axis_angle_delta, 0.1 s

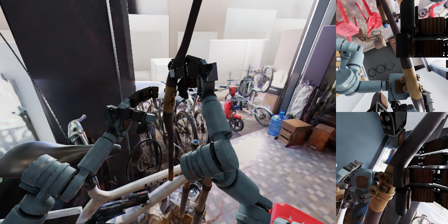R 472 -136 1619, 32 95 -1, -95 32 0, 23, tips -68 -79 101, -75 -114 113, -52 -123 110, -14 -81 61, 5 -92 53. L 462 -81 1491, -47 -88 -10, 88 -47 -3, 144, tips -81 48 121, -117 209 88, -91 219 86, -12 82 60, 8 92 53. Base. Head -15 25. Camera 43 -13 1697, 87 -23 -44, -26 -96 -1

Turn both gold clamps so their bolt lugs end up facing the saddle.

right gripper: 0.0; thumb: 0.0 0.0 0.1; index: 0.0 0.0 0.0; middle: 0.0 0.1 0.0; ring: 0.0 0.0 0.0; little: 0.0 0.0 0.0
left position: -1.0 0.6 0.0; rotation: 0.25 0.97 0.02 0.9; gripper: 14.5; thumb: 0.1 0.0 0.0; index: 0.0 0.0 0.0; middle: 0.0 0.0 0.0; ring: 0.0 0.0 0.0
base: 0.0 0.0 0.0
head: 0.0 0.1
